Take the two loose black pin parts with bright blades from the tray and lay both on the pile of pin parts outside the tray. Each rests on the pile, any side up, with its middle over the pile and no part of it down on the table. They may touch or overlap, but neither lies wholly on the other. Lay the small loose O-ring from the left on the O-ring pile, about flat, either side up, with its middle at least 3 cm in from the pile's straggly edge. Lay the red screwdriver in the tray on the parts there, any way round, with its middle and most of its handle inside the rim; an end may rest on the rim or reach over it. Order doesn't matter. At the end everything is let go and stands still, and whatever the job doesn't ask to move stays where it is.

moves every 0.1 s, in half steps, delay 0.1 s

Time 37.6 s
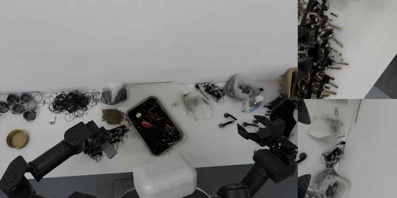C569 R615780334465558574591501542093e584773232 L440818311505600500423504437018e385724249

L397480478502498508500e477454451
L439488484e487470472
L474496492e495490489
L493502496
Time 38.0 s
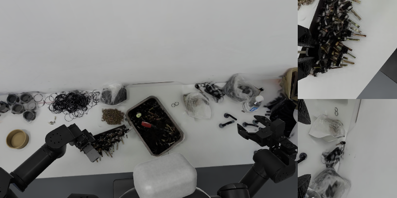C569 R615780334465558574591501542093e584773232 L422814308500600501423501436018e380716240

L499502497
hold
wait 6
L500514500
L500526500
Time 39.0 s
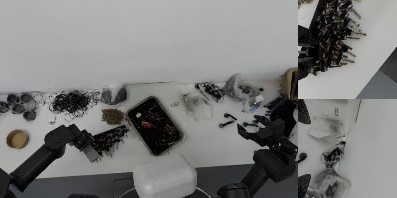C569 R615780334465558574591501542093e584773232 L421815307500600501423501436018e380716240

L502526497
L502526497
L500528500
L501532498
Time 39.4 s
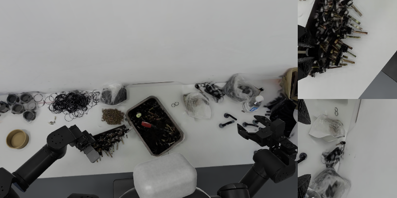C569 R615780334465558574591501542093e584773232 L421820307500600501423501436018e381718241

L502524497
L504524498
L503528499
L502524497
